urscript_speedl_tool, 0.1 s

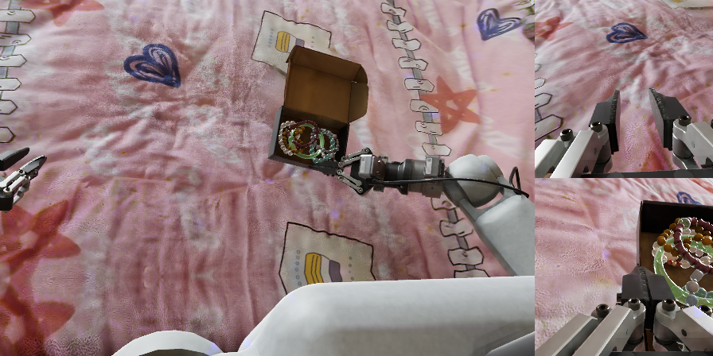R 240 786 448, -87 41 26, 10 -36 93, 2. L -244 682 360, 34 50 80, 92 0 -40, 24. Camera 873, 16 87 46, 98 -18 0

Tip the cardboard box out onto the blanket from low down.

speedl(in_tool([0.072, -0.077, 0.114, -0.15, -0.35, -0.88]), a=5) # right
rq_move(255) # right
speedl(in_tool([0.000, 0.000, 0.000, 0.00, 0.00, 0.00]), a=5) # left
rq_move(195) # left
